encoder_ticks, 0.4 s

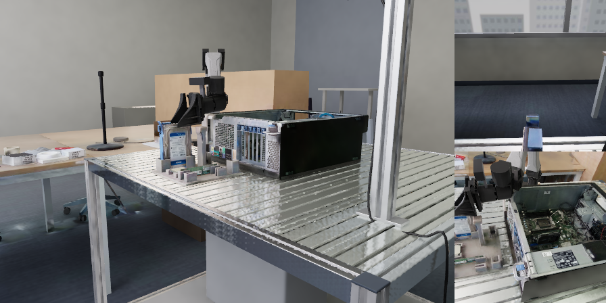R joints -2 114 66 36 55 10, 493 -157 156, 52 -85 -11, -85 -52 -1, 46. Camera 1677 -135 283, -98 12 -18, 12 99 0
2020,3344,2799,2462,2678,2158,46

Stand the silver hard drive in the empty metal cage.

2020,3348,2795,2464,2679,2158,46
